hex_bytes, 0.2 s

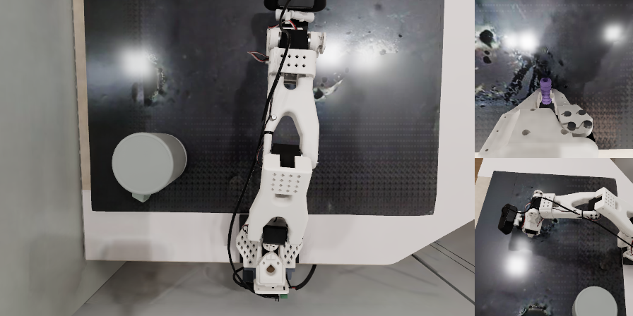R 40 531 135, 1 98 18, -100 0 6, 7. Camera 544, -6 100 -8, 100 6 0

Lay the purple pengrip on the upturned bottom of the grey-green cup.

8CE91A6617D6847723FFF
